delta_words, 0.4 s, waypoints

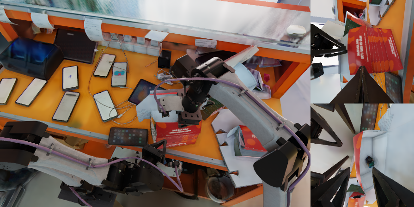R 86 596 337, -23 97 0, -7 -1 100, 50. L 28 642 268, 50 25 83, -7 97 -25, 0. Camera 812, 0 83 56, 100 0 0

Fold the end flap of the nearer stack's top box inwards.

R right 1 up 3 near 10 tipnear 3 ccw 2 tipleft 1 open 1 L right 0 tipaway 0
